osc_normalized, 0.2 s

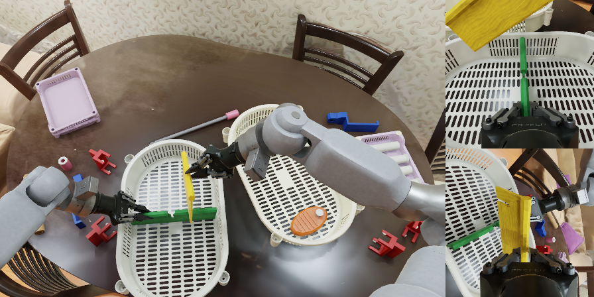R 483 -72 241, 25 69 -68, 47 53 71, 15. L 477 62 76, -15 -69 -71, -98 22 0, 15. Camera 66 -25 1026, 50 -16 -85, -30 -95 0

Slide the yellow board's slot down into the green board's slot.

[0.149, 0.111, -0.147, -0.170, -0.338, -0.053, 1.00, 0.000, 0.000, 0.000, 0.000, 0.000, 0.000, 1.00]
